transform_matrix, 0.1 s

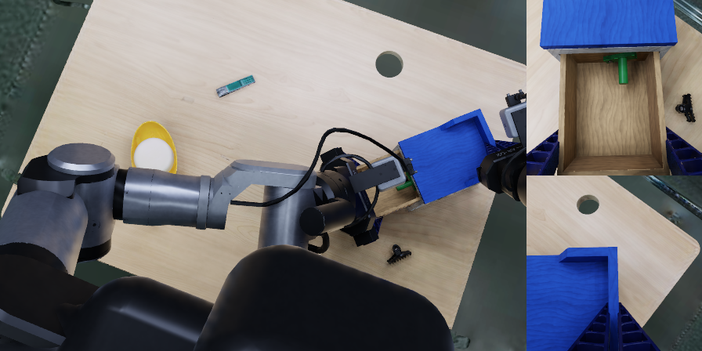R 455 -233 142, 44 39 -81, 66 -75 0, 9. L 325 -82 91, 39 -44 -81, -75 -66 0, 88. Camera 118 24 1226, 15 6 -99, 35 -94 0
right matrix: 0.609 0.662 0.436 0.455 0.538 -0.749 0.386 -0.233 0.583 0.000 -0.813 0.142; gripper: 0.009
left matrix: 0.540 -0.747 0.387 0.325 -0.608 -0.664 -0.435 -0.082 0.583 -0.001 -0.813 0.091; gripper: 0.088

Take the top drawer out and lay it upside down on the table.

right gripper: 0.000
left matrix: 0.535 -0.754 0.381 0.313 -0.618 -0.657 -0.431 -0.066 0.576 -0.005 -0.818 0.092; gripper: 0.078
